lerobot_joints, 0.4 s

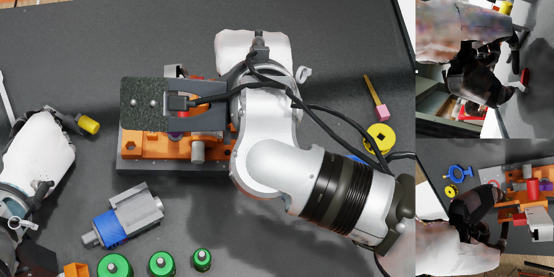R joints -71 -17 56 17 -42 69 52, 409 -25 147, 3 15 -99, 99 -15 1, 42, tips 11 76 185, 0 134 184, -11 82 116, -28 85 117, -46 87 119. L joints -58 38 -99 61 51 5 24, 425 240 8, 51 46 -73, -55 82 13, 25, tips 6 -84 183, -4 -125 180, -16 -83 118, -33 -83 117, -51 -87 118. Camera 94 36 769, 39 -5 -92, -14 -99 0
{"right_j1.pos": -71.3, "right_j2.pos": -17.1, "right_j3.pos": 56.3, "right_j4.pos": 17.4, "right_j5.pos": -41.5, "right_j6.pos": 68.6, "right_j7.pos": 52.4, "right_grip.pos": 45, "right_thumb_x.pos": 10.9, "right_thumb_y.pos": 76.3, "right_thumb_z.pos": 184.5, "right_index_x.pos": -0.3, "right_index_y.pos": 133.9, "right_index_z.pos": 184.0, "right_middle_x.pos": -10.7, "right_middle_y.pos": 82.4, "right_middle_z.pos": 116.3, "right_ring_x.pos": -28.1, "right_ring_y.pos": 84.8, "right_ring_z.pos": 117.1, "right_little_x.pos": -46.0, "right_little_y.pos": 87.2, "right_little_z.pos": 119.0, "left_j1.pos": -58.2, "left_j2.pos": 38.3, "left_j3.pos": -98.9, "left_j4.pos": 61.4, "left_j5.pos": 50.9, "left_j6.pos": 5.4, "left_j7.pos": 24.1, "left_grip.pos": 25, "left_thumb_x.pos": 5.8, "left_thumb_y.pos": -83.8, "left_thumb_z.pos": 182.7, "left_index_x.pos": -4.1, "left_index_y.pos": -125.1, "left_index_z.pos": 180.0, "left_middle_x.pos": -15.6, "left_middle_y.pos": -83.2, "left_middle_z.pos": 117.6, "left_ring_x.pos": -33.0, "left_ring_y.pos": -83.3, "left_ring_z.pos": 116.8, "left_little_x.pos": -50.8, "left_little_y.pos": -87.1, "left_little_z.pos": 118.0}

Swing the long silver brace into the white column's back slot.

{"right_j1.pos": -71.3, "right_j2.pos": -17.1, "right_j3.pos": 56.3, "right_j4.pos": 17.4, "right_j5.pos": -41.5, "right_j6.pos": 68.6, "right_j7.pos": 52.4, "right_grip.pos": 51, "right_thumb_x.pos": 10.8, "right_thumb_y.pos": 76.9, "right_thumb_z.pos": 184.4, "right_index_x.pos": -0.3, "right_index_y.pos": 133.4, "right_index_z.pos": 183.9, "right_middle_x.pos": -10.7, "right_middle_y.pos": 82.4, "right_middle_z.pos": 116.3, "right_ring_x.pos": -28.1, "right_ring_y.pos": 84.8, "right_ring_z.pos": 117.1, "right_little_x.pos": -46.0, "right_little_y.pos": 87.2, "right_little_z.pos": 119.0, "left_j1.pos": -56.9, "left_j2.pos": 33.0, "left_j3.pos": -99.1, "left_j4.pos": 73.5, "left_j5.pos": 50.5, "left_j6.pos": 1.3, "left_j7.pos": 28.9, "left_grip.pos": 10, "left_thumb_x.pos": 5.9, "left_thumb_y.pos": -87.0, "left_thumb_z.pos": 181.5, "left_index_x.pos": -4.1, "left_index_y.pos": -118.0, "left_index_z.pos": 177.4, "left_middle_x.pos": -15.6, "left_middle_y.pos": -83.2, "left_middle_z.pos": 117.6, "left_ring_x.pos": -33.0, "left_ring_y.pos": -83.3, "left_ring_z.pos": 116.7, "left_little_x.pos": -50.8, "left_little_y.pos": -87.1, "left_little_z.pos": 118.0}
